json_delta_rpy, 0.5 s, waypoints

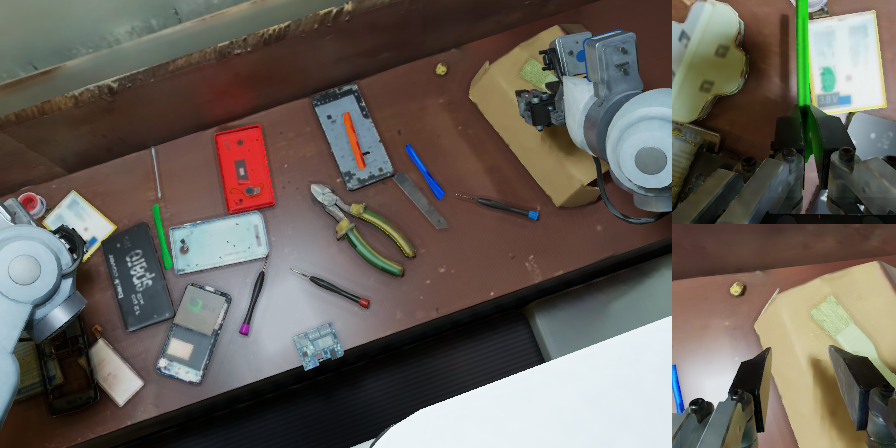R 400 -311 122, 55 -4 -84, -8 -100 0, 39. L 421 324 61, 31 13 -94, 37 -93 -1, 7. Camera 116 59 1029, 22 -8 -97, -35 -94 0

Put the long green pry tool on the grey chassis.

{"right": {"position": {"x": -0.1, "y": 0.0, "z": -0.2}, "grip": 0.40}, "left": {"position": {"x": 4.8, "y": -199.5, "z": -5.3}, "rotation": {"roll": -0.3, "pitch": 0.0, "yaw": -14.1}, "grip": 0.02}}
